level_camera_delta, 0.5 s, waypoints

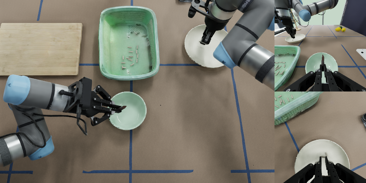R 271 753 496, -3 100 2, 43 -1 90, 16. L -59 717 204, 82 58 -1, -1 0 -100, 11. Camera 796, 1 94 35, 100 -1 0

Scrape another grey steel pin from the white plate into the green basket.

R421420380503476522484 L500500500500500500490
